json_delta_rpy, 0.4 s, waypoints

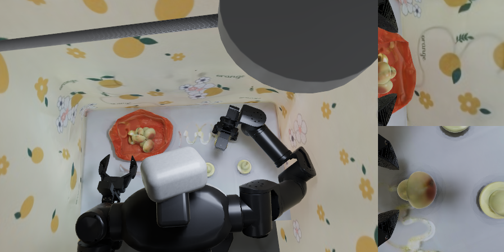R 359 -228 63, -4 2 -100, 42 91 0, 64. L 269 236 232, 96 -12 -26, -13 -99 -1, 92. Camera 6 -47 1377, 30 -1 -95, -7 -100 -1

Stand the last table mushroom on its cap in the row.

{"right": {"position": {"x": -0.3, "y": 0.6, "z": -42.3}, "rotation": {"roll": 0.0, "pitch": -0.5, "yaw": 0.4}, "grip": 0.59}}
